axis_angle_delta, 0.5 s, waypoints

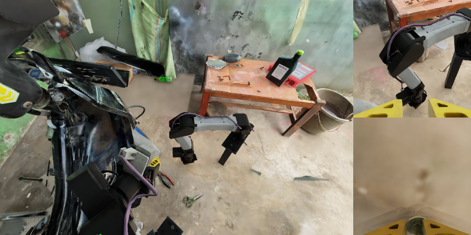R 182 -145 21, -3 -3 -100, -57 -82 4, 11. L 143 138 691, 17 -91 -38, -98 -18 0, 18. Camera -28 231 1151, 38 -45 -81, -76 -64 0

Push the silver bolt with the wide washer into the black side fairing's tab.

right position: 1.7 1.6 1.1; rotation: 0.69 -0.72 0.04 3.0; gripper: 0.0
left position: 0.0 0.0 0.0; gripper: 1.8
